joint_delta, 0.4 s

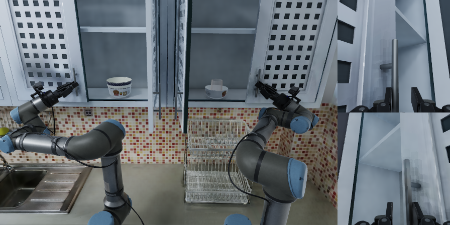R joints -126 -81 -93 -99 208 -93, 406 -472 750, 54 69 48, 79 -62 0, 28. L joints -18 -91 -93 -30 -43 26, 405 490 750, 49 -77 41, -84 -54 0, 28. Camera -774 10 1057, 93 -1 -37, -1 -100 0

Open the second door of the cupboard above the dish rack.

R475505473619499612501 L519496496524453470499
